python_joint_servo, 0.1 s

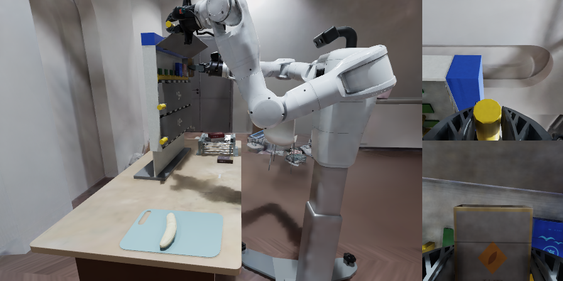R joints 20 -25 -19 -110 90 -4 -38, 618 -225 509, 99 11 9, 10 -99 11, 55. L joints 25 -91 -94 -95 -118 14 74, 610 90 636, 87 -50 -1, 1 0 100, 20. Camera 317 903 447, 17 -95 -27, -98 -17 0
right.servo_j([0.354, -0.435, -0.337, -1.924, 1.567, -0.072, -0.658])
right.gripper.move(0.055)
left.servo_j([0.444, -1.595, -1.647, -1.662, -2.051, 0.253, 1.290])
left.gripper.move(0.020)

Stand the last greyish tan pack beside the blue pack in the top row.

right.servo_j([0.291, -0.511, -0.243, -1.896, 1.634, -0.083, -0.801])
right.gripper.move(0.048)
left.gripper.move(0.016)
